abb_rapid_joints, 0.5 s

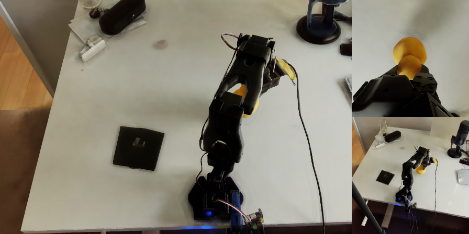R joints 21 1 1 85 50, 196 -74 80, 5 -2 -100, 90 43 3, 30. Camera -260 14 659, 56 10 -83, 6 -100 -8
MoveAbsJ [21.3,1.2,0.7,85.5,50.2], vmax, fine, tool0;
g_MoveTo 29.6;

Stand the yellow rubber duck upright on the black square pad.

MoveAbsJ [2.8,-9.6,12.5,85.2,41.5], vmax, fine, tool0;
g_MoveTo 0.0;
